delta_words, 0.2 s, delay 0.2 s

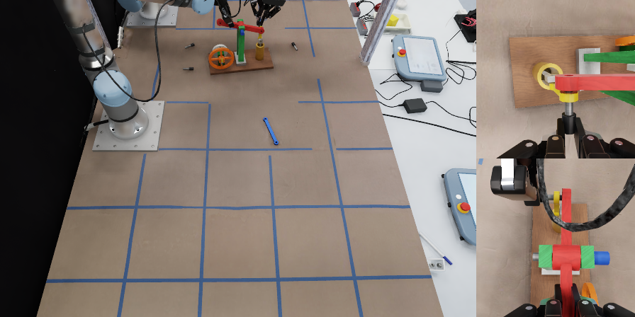R -31 810 1129, 32 94 6, 14 2 -99, 13. L 92 849 1190, -25 97 -6, -96 -25 -11, 13. Camera 1018, 0 86 51, 100 0 0

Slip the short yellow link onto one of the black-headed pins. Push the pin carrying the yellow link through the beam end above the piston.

R right 0 close 12 L right 1 near 5 ccw 1 close 13
